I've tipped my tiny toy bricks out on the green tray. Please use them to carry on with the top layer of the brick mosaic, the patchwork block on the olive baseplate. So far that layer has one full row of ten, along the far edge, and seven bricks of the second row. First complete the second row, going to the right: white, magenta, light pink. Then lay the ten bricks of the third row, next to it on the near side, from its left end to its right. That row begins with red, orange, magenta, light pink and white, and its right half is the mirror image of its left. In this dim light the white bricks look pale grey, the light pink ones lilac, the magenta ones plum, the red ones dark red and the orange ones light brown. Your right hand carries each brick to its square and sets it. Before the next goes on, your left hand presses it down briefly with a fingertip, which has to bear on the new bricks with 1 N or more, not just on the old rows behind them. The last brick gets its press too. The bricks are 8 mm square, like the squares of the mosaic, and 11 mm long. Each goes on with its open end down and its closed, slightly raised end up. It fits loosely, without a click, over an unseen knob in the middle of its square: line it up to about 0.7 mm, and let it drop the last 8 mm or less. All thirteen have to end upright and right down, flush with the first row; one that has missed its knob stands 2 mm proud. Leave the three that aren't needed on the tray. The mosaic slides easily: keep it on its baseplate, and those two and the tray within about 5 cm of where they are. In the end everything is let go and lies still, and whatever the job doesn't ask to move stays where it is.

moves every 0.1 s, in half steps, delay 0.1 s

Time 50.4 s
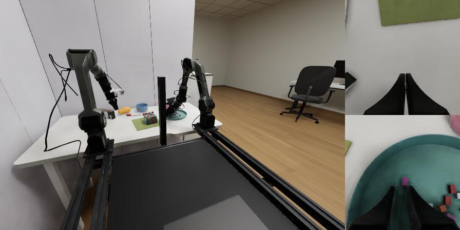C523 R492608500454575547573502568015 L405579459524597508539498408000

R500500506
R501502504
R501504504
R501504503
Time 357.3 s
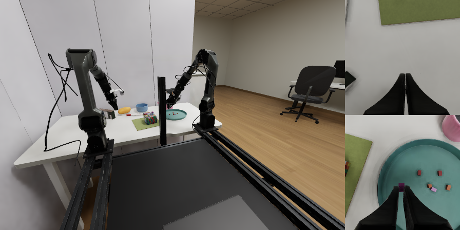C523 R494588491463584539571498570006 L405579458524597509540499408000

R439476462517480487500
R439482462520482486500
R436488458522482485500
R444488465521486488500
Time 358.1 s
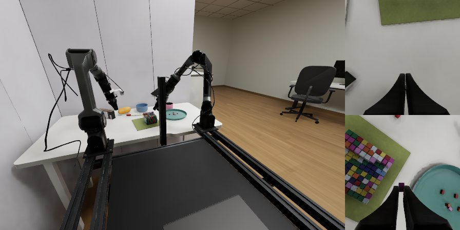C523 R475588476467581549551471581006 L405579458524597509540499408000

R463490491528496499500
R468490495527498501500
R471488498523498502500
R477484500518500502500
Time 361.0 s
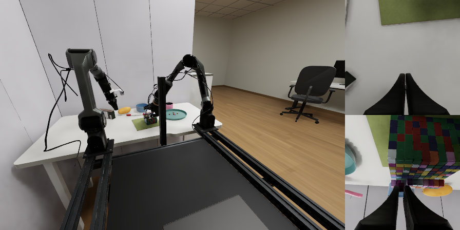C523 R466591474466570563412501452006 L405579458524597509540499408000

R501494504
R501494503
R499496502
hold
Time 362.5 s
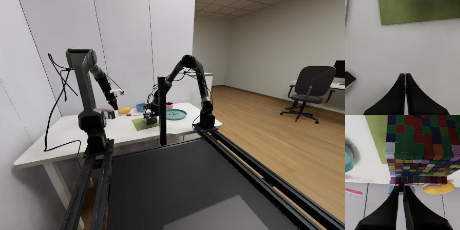C523 R465591476466568564412501452006 L405579458524597509540499408000

R499514496
R499514496
R499514496
R501512496
R501508496
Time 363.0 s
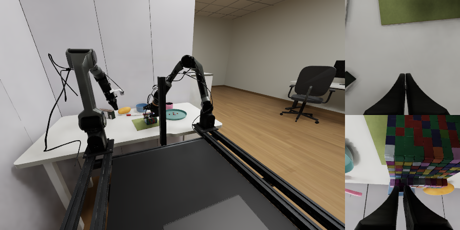C523 R465592476466569564412501452006 L405579458524597509540499408000

R499506496
R499504496
hold
hold
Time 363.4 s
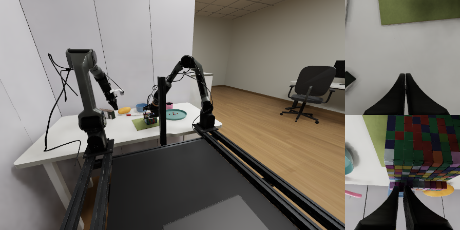C523 R465592476466569564412501452006 L405579458524597509540499408000

hold
R498500499
R497500501
R496500501
R495498502
R496498501
hold
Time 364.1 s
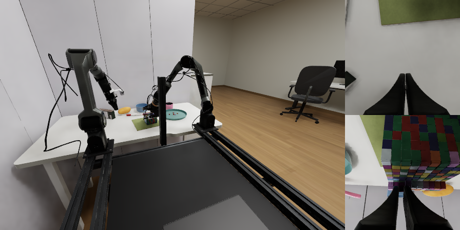C523 R464592476466569564412501452006 L405579458524597509540499408000

hold
hold
R499500502
R499500504
hold
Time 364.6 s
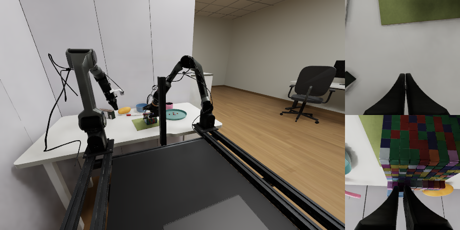C523 R464592476466569564412500452006 L405579458524597509540499408000

hold
hold
hold
R500500500500500500514
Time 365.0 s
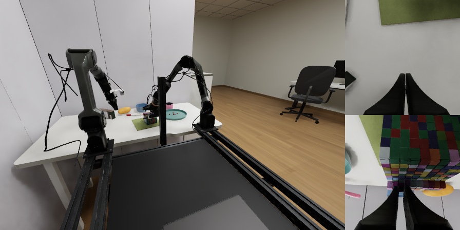C523 R464592476466569564412501452006 L405579458524597509540499408000

R500500500500500500505
hold
hold
hold
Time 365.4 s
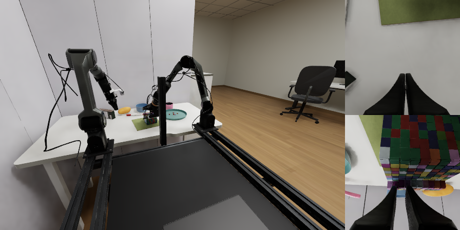C523 R464592476466569564412501452012 L405579458524597509540499408000

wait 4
R502488494
R504476489
R505460485
R504446482
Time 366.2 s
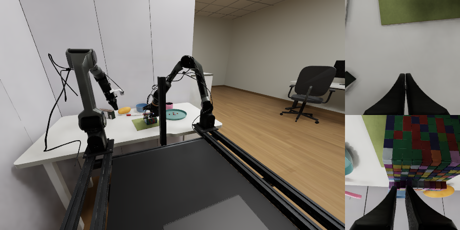C523 R465592476467570563412501453011 L405579458524597509540499408000

R530452498
R558464516
R581476529
R564488523
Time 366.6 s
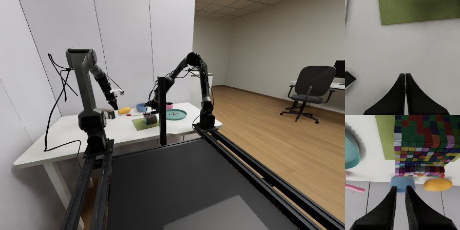C523 R470585475466570563412501452011 L405579458524597509540499408000

R532492511485532531500
R508492501467564563500
R501492498455588586500
R501494496452596593500
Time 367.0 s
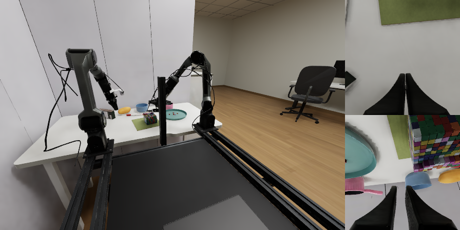C523 R475585478468570564406481473011 L405579458524597509540499408000

R503494497452598593500
R503494499452598593500
R503494499450598593500
R504494499450598595500
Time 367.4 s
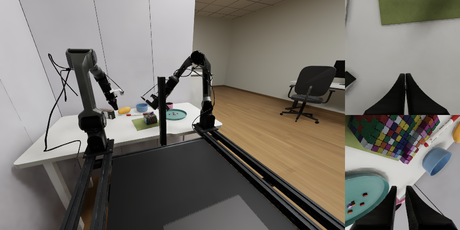C523 R475585477468571563430437534011 L405579458524597509540499408000

R504496499450598595500
R503494499450600595500
R501494498450600595500
R501494498452598593500
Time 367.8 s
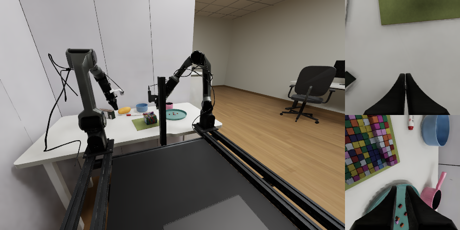C523 R474585477467571562498434575011 L405579458524597509540499408000

R510492501458570566500 L527500514500512500500
R519490507463540540500 L555502526500522500500
R523490506471516517500 L563502531502524501500
R532494511472510513500 L573504532500526500500
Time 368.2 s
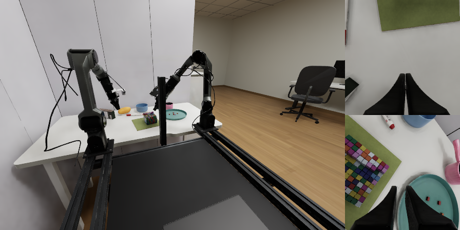C523 R474584478466573559545458578011 L408579460524597509537499407000

R538498513473508512500 L577506534500528500500
R538498513474506512500 L572506530500526500500
R541500517476508513500 L575508529500524500500
R546502520478510515500 L579510530500526500500
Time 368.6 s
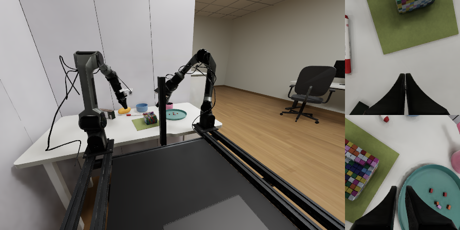C523 R480583481465579550553474580011 L420579466524597507523501403000

R544502520479510516500 L574510526500524500500
R545506522483512519500 L576510525501522498500
R548508526484514520500 L581512524501522498500
R544508524487516519500 L576512525502522501500
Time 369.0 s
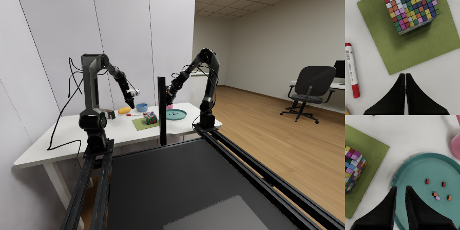C523 R489584487462582543562489577011 L433581471525597505509502400000

R548508527491516520500 L581514522501522498500
R551510531493520521500 L584518521501522498500
R547510529493518519500 L576518518500518500500
R548516532497520520500 L580522513498518499500
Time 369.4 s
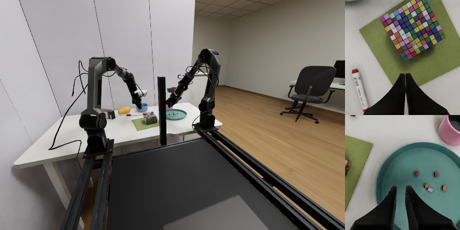C523 R497586492459581541571500571011 L444583475525597503498504400000

R549520534500522519500 L583528510498520499500
R548522532503522516500 L574528507498518499500
R549534534506524513500 L549520500496512499500
R549540534507522509500 L526508499
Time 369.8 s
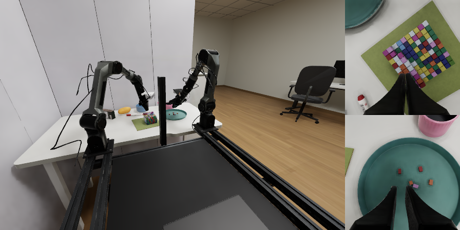C523 R506590498457578546580509559011 L457588477525597500487504401000

R546538533508520507500 L513502500
R534526525507514505500 L511500500
R522526516508508501500 L510502497
R514528509510504497500 L510502497
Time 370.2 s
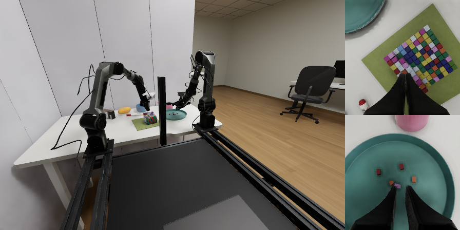C523 R513596504460575553586510551011 L458588478525597500486504401000

R513530507508504494500 L508502496
R513524505508504494500 L508500496
R509520503506502494500 L504500499
R508516503506500496500
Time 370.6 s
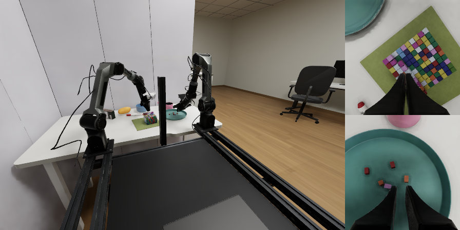C523 R516601505464574557587506548011 L459588477526597499486503401000

R504516499506500496500
R504516499505500498500
R504516499506500496500
R503510497
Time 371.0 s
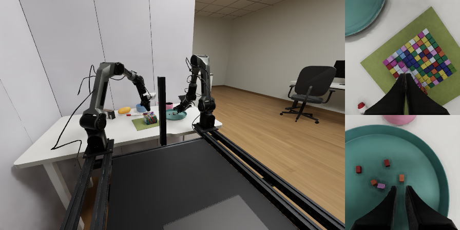C523 R517604506466574559588502548011 L459588477526597499485503401000

R501504496
R500502494
R498500493
R498500493
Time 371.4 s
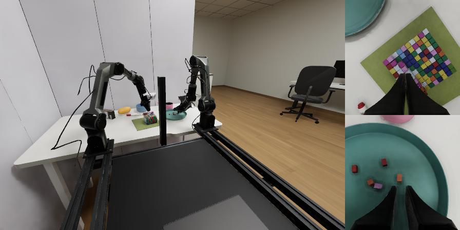C523 R517604507467573560588501548011 L459588477526597499485503401000

R498500493
R498500495
hold
hold
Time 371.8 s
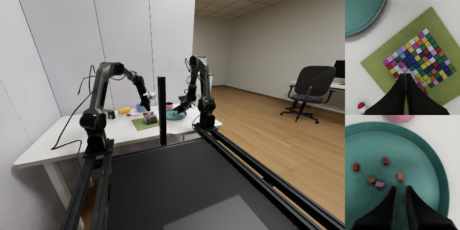C523 R517605506467573560588501548011 L459588477526597499485503401000

hold
hold
R494504511500500500506 L513504498
R488506521500502500506 L523506500
R484506526 L530508500
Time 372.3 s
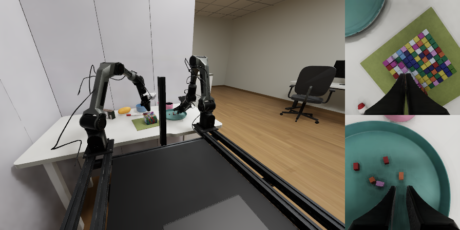C523 R517605506467573559588501548015 L460589477526597499485503401000

R484504526 L525506500
R492508516 L516506503
R495510509 L509506505
R498510506 L504504506
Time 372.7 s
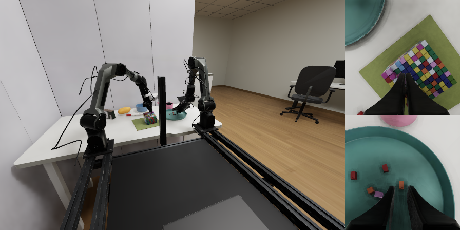C523 R515606509467573560588500547017 L463590476525597497484502401000

R497508508 L502504505
R495506509 L502504505
R494504511 L502504505
R494502511 L502506505
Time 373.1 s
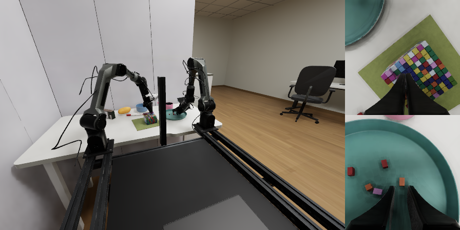C523 R515608509468574559588500547017 L464590476525597497484501401000

R497502509 L501508504
R497502509 L501510504
R497502509 L501510503
R497502508 L502510501
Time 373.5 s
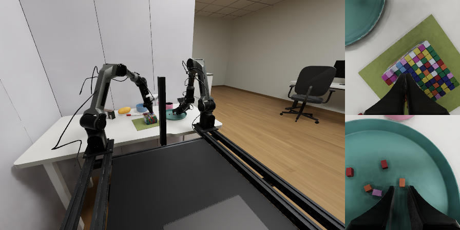C523 R515609509467573560588500547017 L464591477525597498484502401000

R498502506 L500508500
R498502506 L500508500
R498502506 L501506498
R498502506 L501506498
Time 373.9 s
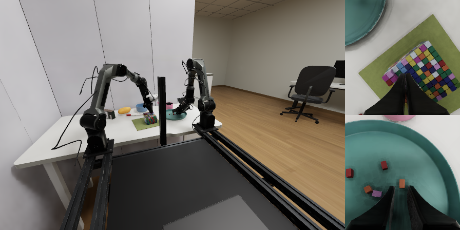C523 R515609510467573560588500547017 L464592477525597498485502401000

R499502504 L500504500
hold
hold
hold
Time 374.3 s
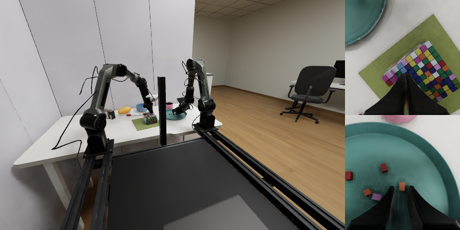C523 R514609510467572561588500547017 L464592477526597498485502401000

hold
hold
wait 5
R501502498498500499490 L500482500
R501502498498500499490 L500462500
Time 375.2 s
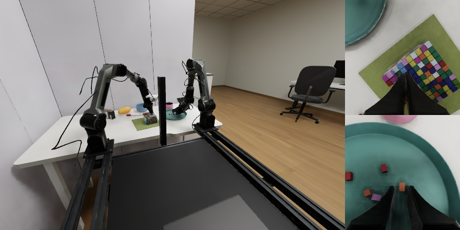C523 R514609510467572561588500547017 L464592477526597498485502401000

L474454491500494500500
L447448483502490501500
L431448480502490501500
R501484496 L416458481499486502500
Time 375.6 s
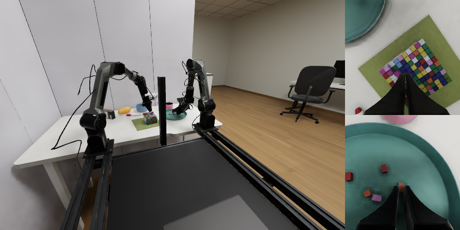C523 R514609511467573560588500547006 L462588475526597499487502401000

R501466498500500500507 L409466481499484502500
R501454498 L412470479499484502500
R489434496499498508500 L411474477499484502500
R479420488493494514500 L410474479499482502500
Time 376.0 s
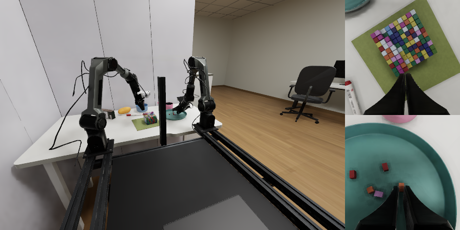C523 R515606509468575558588501547006 L448584471526597500498500400000

R472420484490494518500 L414476480499482502500
R458428475492486510500 L411478481499480502500
R448436467496480501500 L408478478499478502500
R445444464497476497500 L412480478501480503500
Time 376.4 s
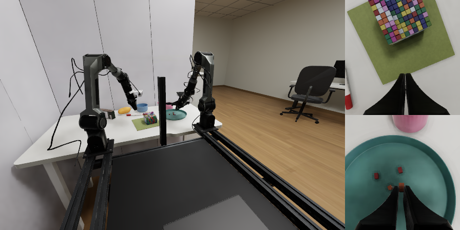C523 R511595505462578550586510550006 L435582467526597501511498401000

R440452460500474494500 L412480478502478501500
R437458456503474492500 L410482479502476501500
R436462458505474491500 L412482479502476501500
R436466458508476490500 L412482479502476501500
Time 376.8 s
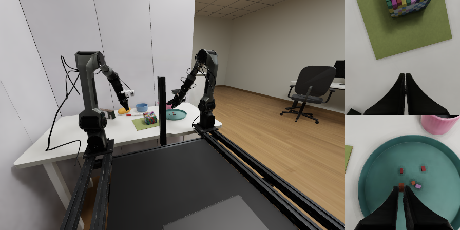C523 R503591498460581543579507560006 L423582463526597503523497403000

R436468460510476489500 L411482477502474501500
R439472462512478489500 L414484478502476501500
R433474461517478487500 L443484486502484501500
R426476457520476486500 L470486494503494503500
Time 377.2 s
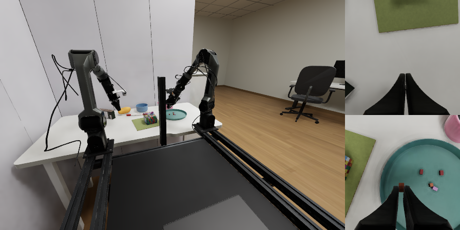C523 R493588489463584539570497572006 L408581460525597507539497408000

R440482466517480489500 L486486497
R439490463519480488500 L490486499
R434494460522480485500 L490486499
R447494469519486490500 L490486499
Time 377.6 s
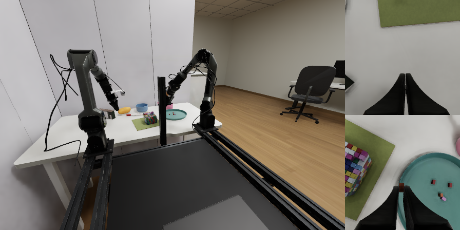C523 R485586483465583543561486578006 L406581459525597508541497409000

R448494473522486493500 L492490499
R449498476524488493500 L494494498
R452498479524490493500 L496496499
R455498482524490498500 L498496499
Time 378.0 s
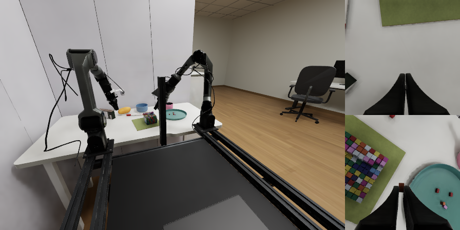C523 R476587478468580551552469580006 L406579459524597509540498408000

R460498486523492500500
R464500489523492500500
R467498491519494500500
R475496493512494502500
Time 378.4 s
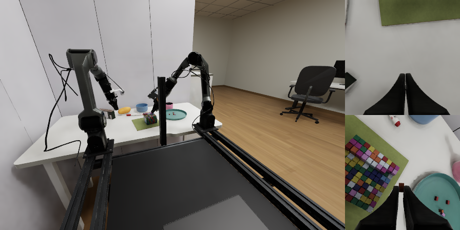C523 R472588476468574559548459578006 L405579459524597508540498408000

R482494496522464474500
R488494498535432442500
R489496496548408419500
R489496496550398412500
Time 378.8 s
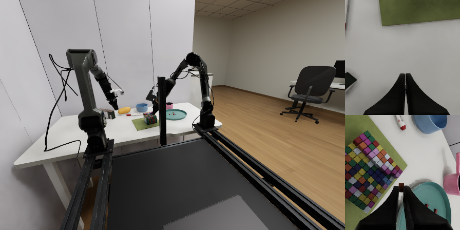C523 R470588475469571563522441578006 L405579459524597509540498408000

R489496496549396409500
R491496497549396409500
R491496497549396409500
R491496497548398411500
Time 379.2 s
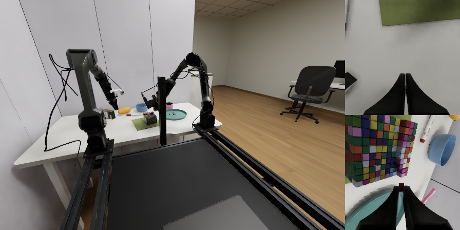C523 R470589475469571564455430556006 L405579459524597509540498408000

R491496497549398409500
R491496497549398409500
R491494497549398409500
R491496497549398409500
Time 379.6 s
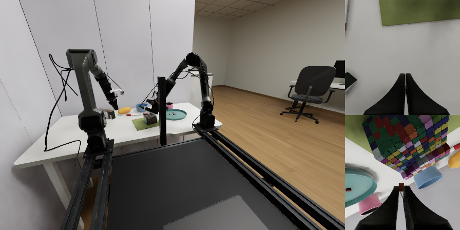C523 R471588475468570564407466491006 L405579459524597509540498408000

R488500498532430439500
R485506501517462470500
R482508502505488493500
R480510502
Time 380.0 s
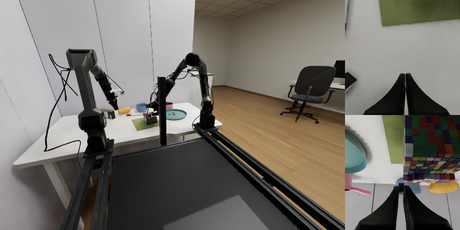C523 R471589476468569564411501454006 L405579459524597509540498408000

R481506500
R485502499
R490498499
R492498499
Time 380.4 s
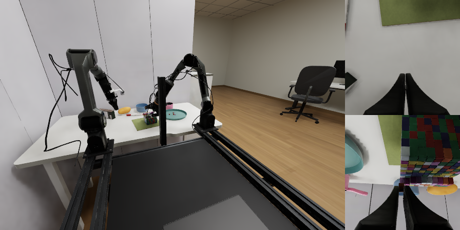C523 R469590476468569564411502454006 L405579459524597509540498408000

R492498499
R492498499
R492500497
R495500496
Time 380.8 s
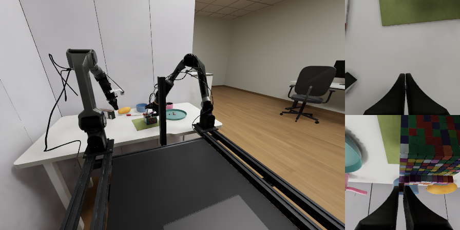C523 R469590476467569565412501453006 L405579459524597509540498408000

R497502497
hold
hold
hold
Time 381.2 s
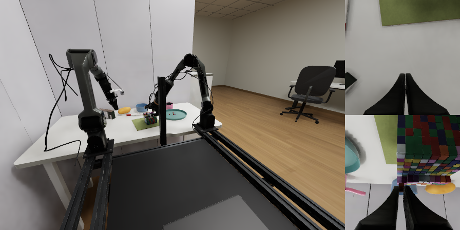C523 R468590476466569564412501453006 L405579459524597509540498408000

hold
R502506501
R502512501
R502512501
R499514502
R499516502
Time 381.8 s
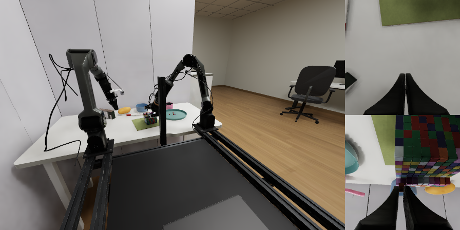C523 R467591476466569564412500453006 L405579459524597509540498408000

R499512504
R497506503
R497502503
hold
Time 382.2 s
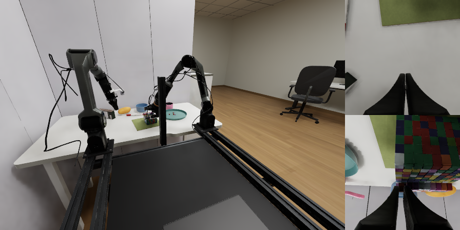C523 R467593477466569564412501453006 L405579459524597509540498408000

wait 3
R497498501
R495498502
R493496502
R495498502
